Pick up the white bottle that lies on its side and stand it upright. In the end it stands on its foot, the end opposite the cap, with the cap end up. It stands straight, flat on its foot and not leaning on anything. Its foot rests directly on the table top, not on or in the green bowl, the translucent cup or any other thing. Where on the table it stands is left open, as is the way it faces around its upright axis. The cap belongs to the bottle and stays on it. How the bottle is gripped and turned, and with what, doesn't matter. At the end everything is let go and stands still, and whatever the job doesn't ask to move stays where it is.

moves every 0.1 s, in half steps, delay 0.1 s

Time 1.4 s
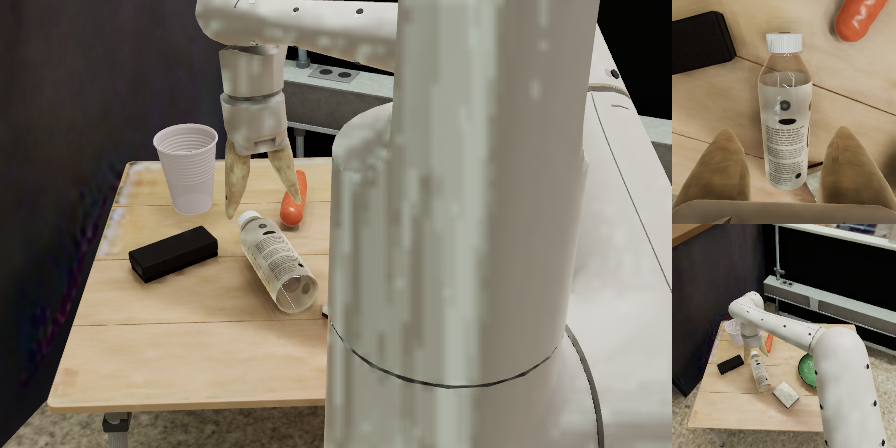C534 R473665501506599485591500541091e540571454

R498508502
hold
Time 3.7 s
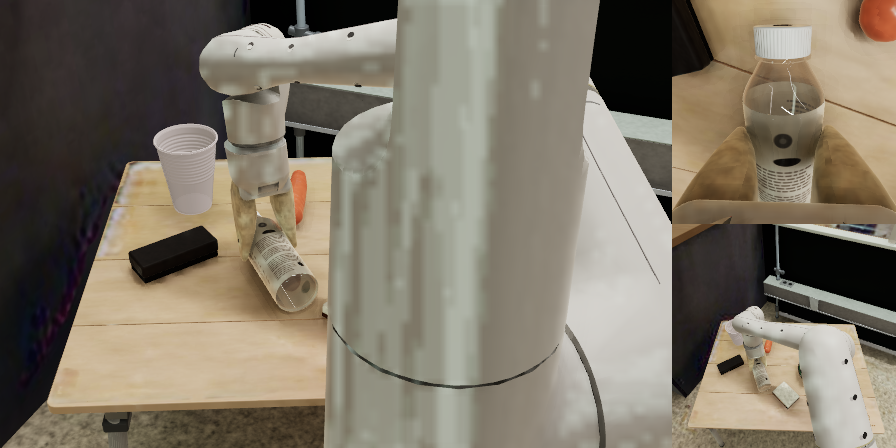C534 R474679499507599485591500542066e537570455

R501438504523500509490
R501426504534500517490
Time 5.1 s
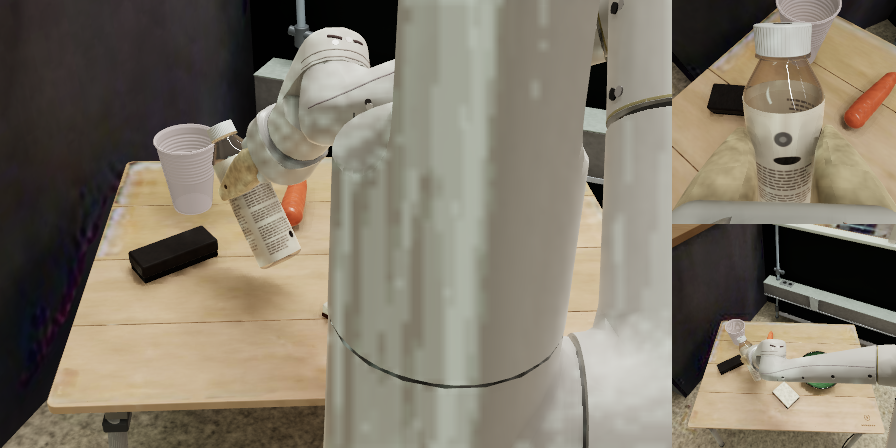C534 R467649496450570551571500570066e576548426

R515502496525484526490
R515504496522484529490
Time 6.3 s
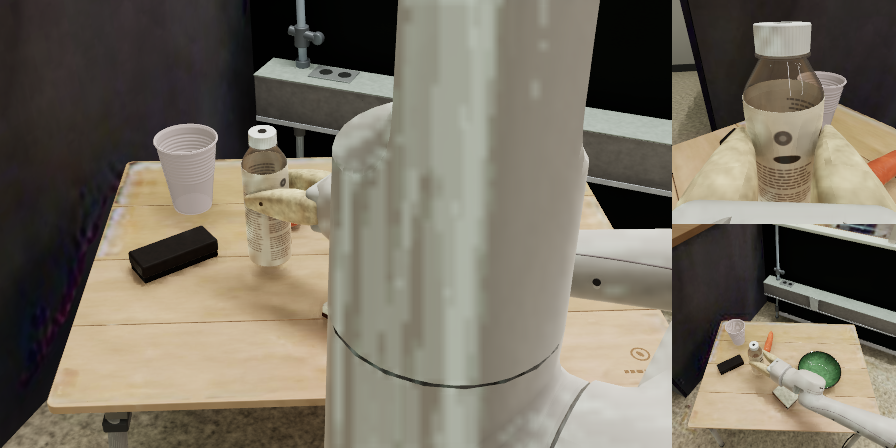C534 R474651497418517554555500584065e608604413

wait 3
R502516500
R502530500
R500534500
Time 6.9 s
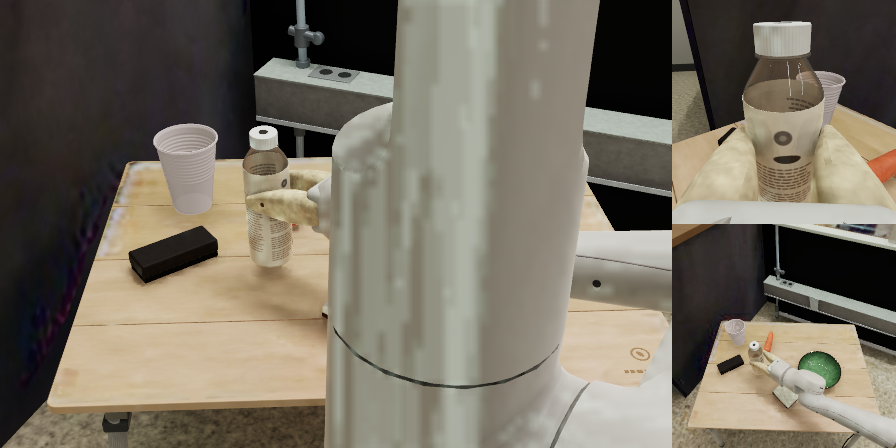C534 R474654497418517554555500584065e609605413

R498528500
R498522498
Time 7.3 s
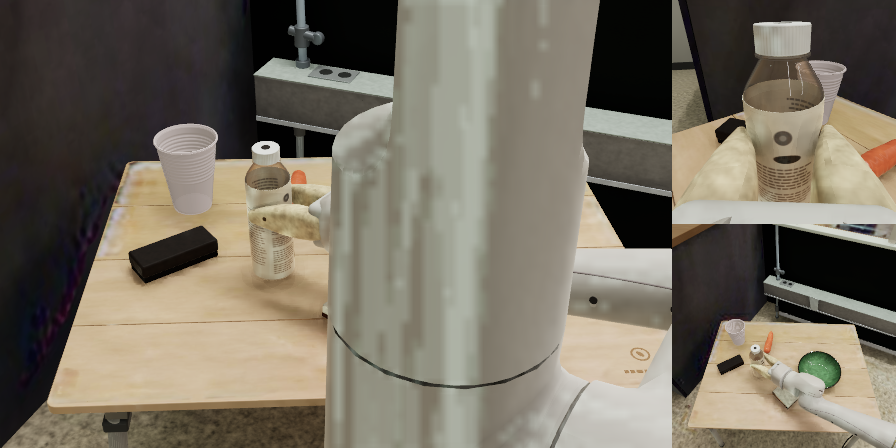C534 R474658497418517554555500583065e609609413

R496504499500500500536
R498502500500500500529
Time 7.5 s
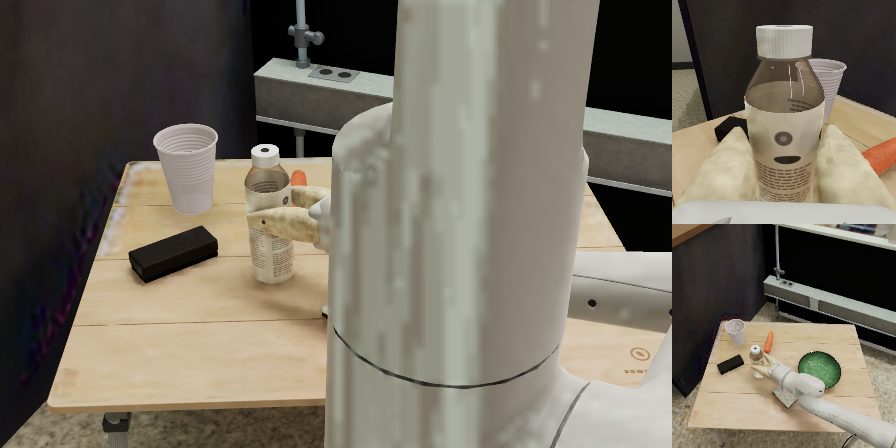C534 R474659497418517554555500583091e609610413

R498502498500500500509
hold
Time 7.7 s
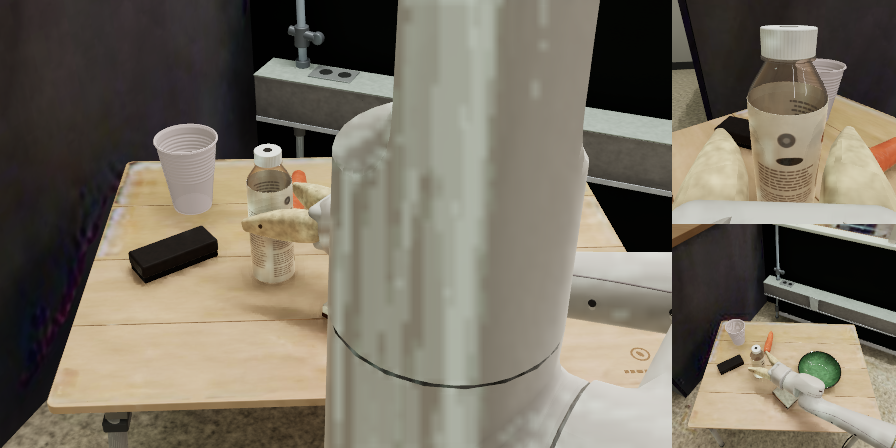C534 R474659497418517554555500583100e608610413

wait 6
R511492492
R525486483
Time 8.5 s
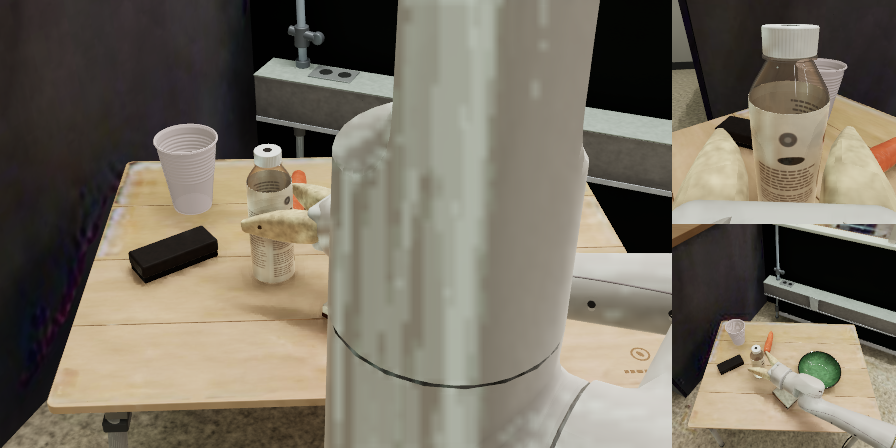C534 R474659496418517554555500584100e609609412

R546472474
R557466468
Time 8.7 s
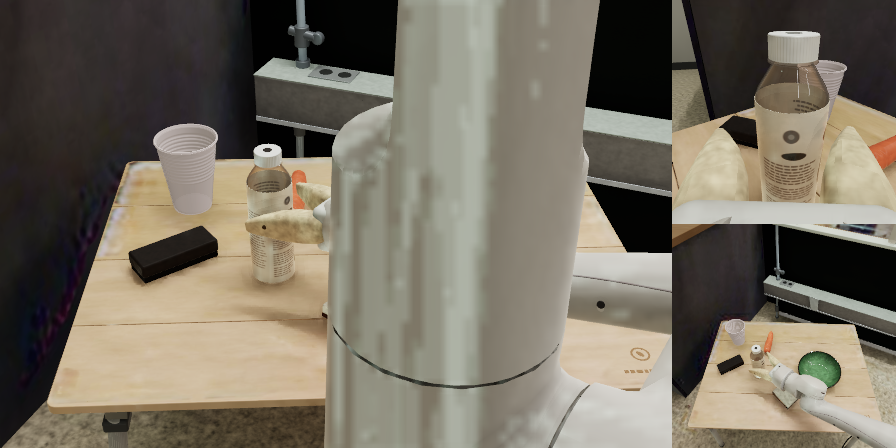C534 R478656493418517554555500584100e612606408

R561462469
R559462470
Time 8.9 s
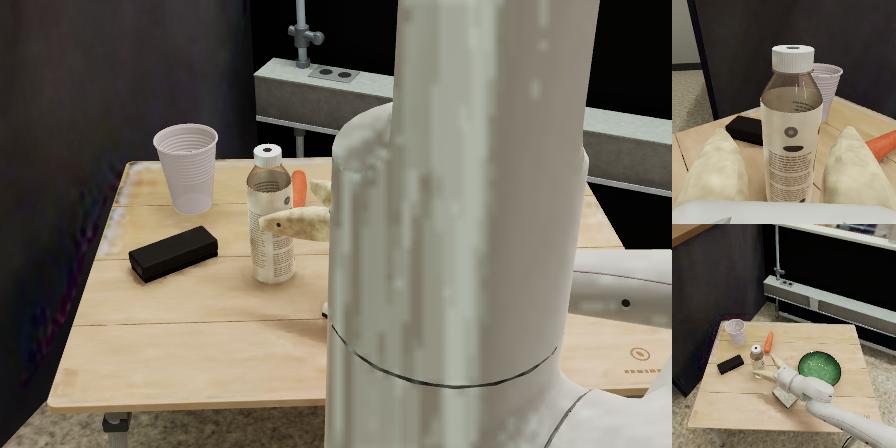C534 R484652490418517554555500584100e615601402

R544470478
R532478487
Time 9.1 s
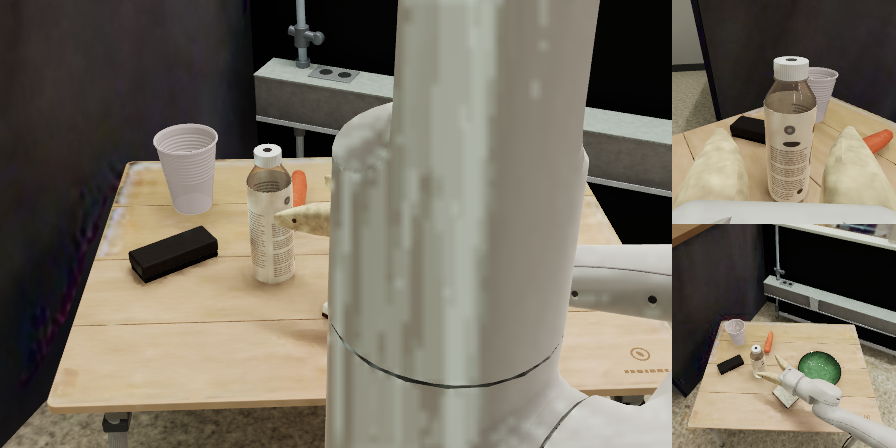C534 R489649487418517554555500583100e617597398

R515488492
R508496499
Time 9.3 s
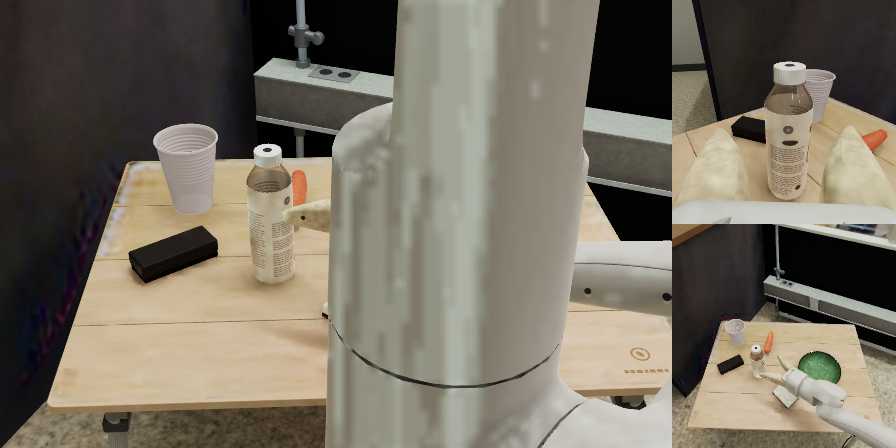C534 R490647486418517554555499583100e618595396

hold
hold
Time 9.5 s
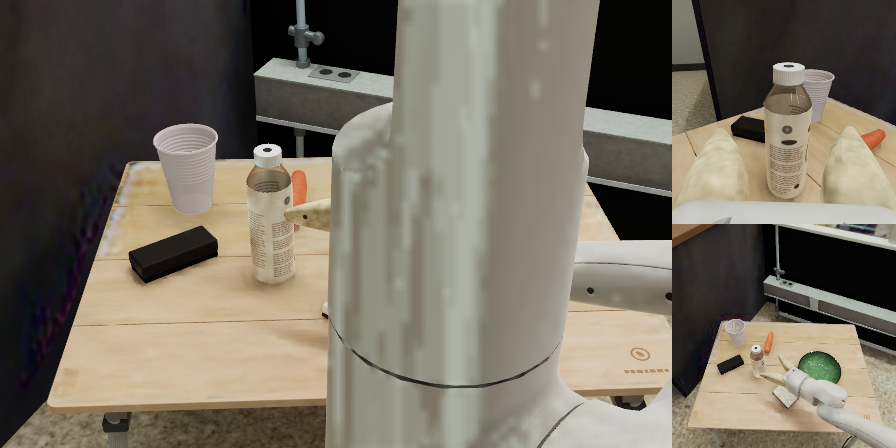C534 R490647486418517554555500583100e618595395

hold
hold
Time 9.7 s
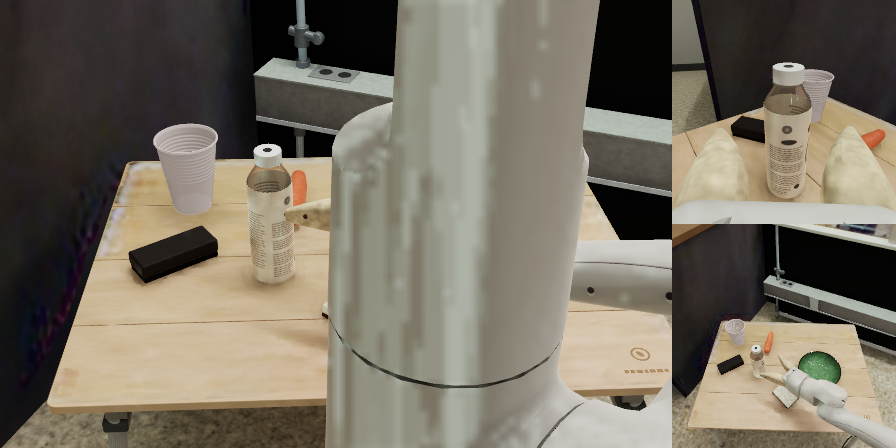C534 R490647486418517554555500583100e618595395

hold
hold
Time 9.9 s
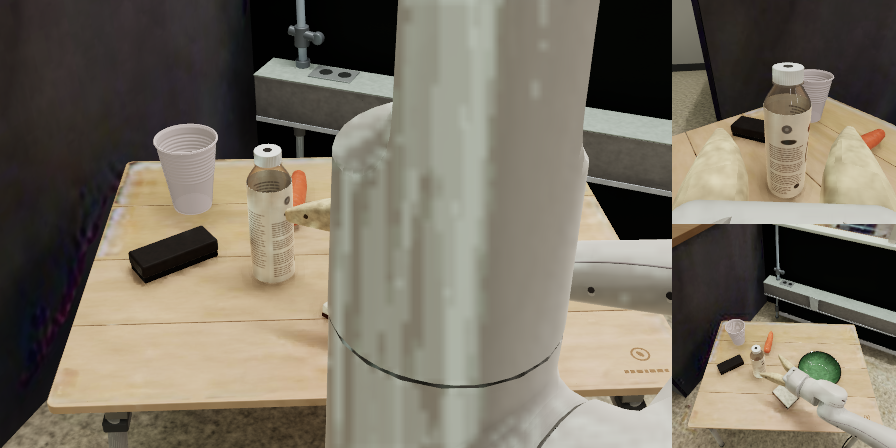C534 R490647486418517554555500583100e618595395

hold
hold
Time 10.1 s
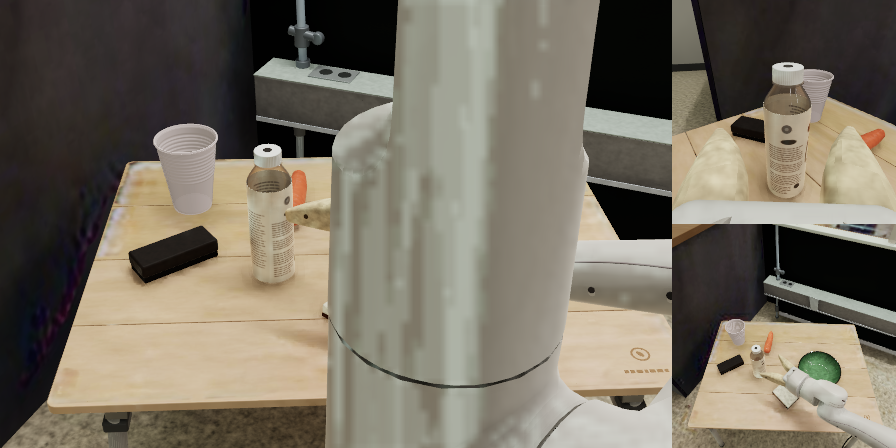C534 R490647486418517554555500583100e618595395

hold
hold
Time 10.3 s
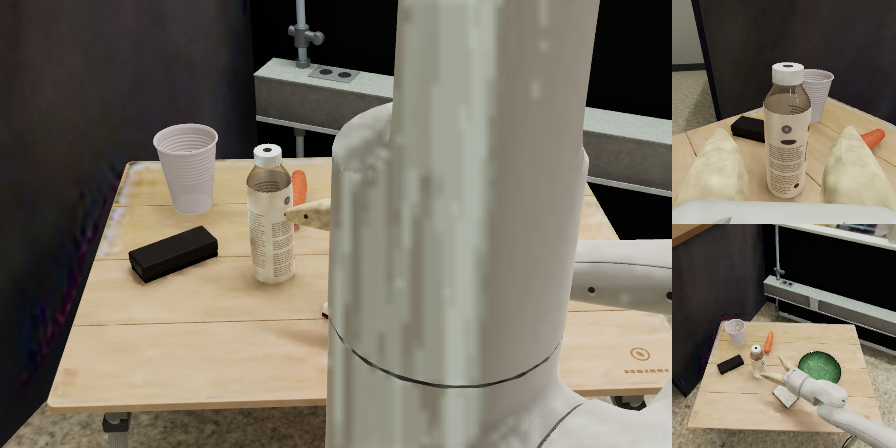C534 R490647486418517554555500583100e618595395

hold
hold
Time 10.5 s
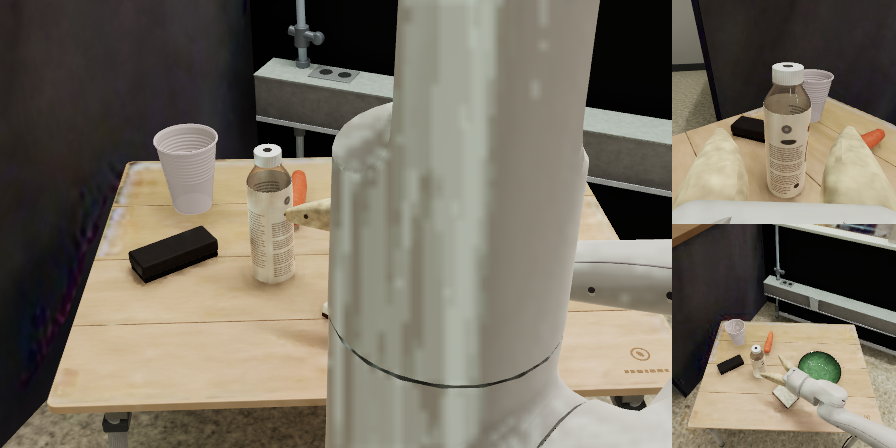C534 R490647486418517554555500583100e618595395

done
